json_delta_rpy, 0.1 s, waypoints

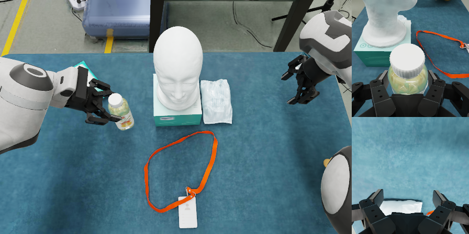R 623 -359 144, -3 30 -95, -100 -8 0, 83. L 534 184 159, 6 -74 -67, -100 -9 0, 62. Camera 198 -9 861, 40 1 -91, 3 -100 0

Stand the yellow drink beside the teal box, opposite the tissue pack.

{"right": {"position": {"x": 0.6, "y": 0.0, "z": 0.1}, "rotation": {"roll": -0.1, "pitch": 0.0, "yaw": 0.1}}, "left": {"position": {"x": 4.7, "y": -3.6, "z": -1.1}, "rotation": {"roll": 0.2, "pitch": -0.4, "yaw": 0.3}, "grip": 0.27}}
